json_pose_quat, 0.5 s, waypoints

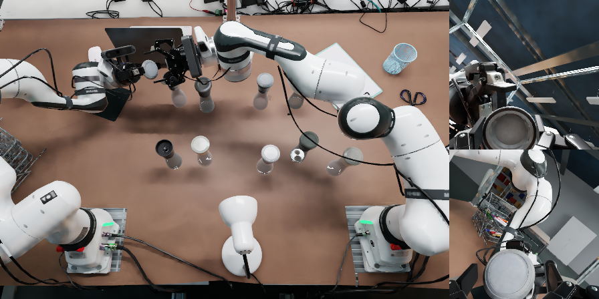R 493 283 297, -23 97 -6, 75 22 63, 89. L 493 276 298, -27 -77 58, -62 60 51, 64. Camera -44 18 1044, 32 2 -95, -1 -100 -2
{"right": {"position": [0.493, 0.283, 0.297], "rotation": [0.364, -0.235, -0.689, -0.581], "gripper": 0.089}, "left": {"position": [0.493, 0.276, 0.298], "rotation": [0.854, 0.373, -0.264, 0.248], "gripper": 0.064}}

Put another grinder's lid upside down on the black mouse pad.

{"right": {"position": [0.508, 0.226, 0.298], "rotation": [0.352, -0.259, -0.708, -0.554]}, "left": {"position": [0.522, 0.356, 0.245], "rotation": [0.795, 0.475, -0.302, 0.224], "gripper": 0.023}}
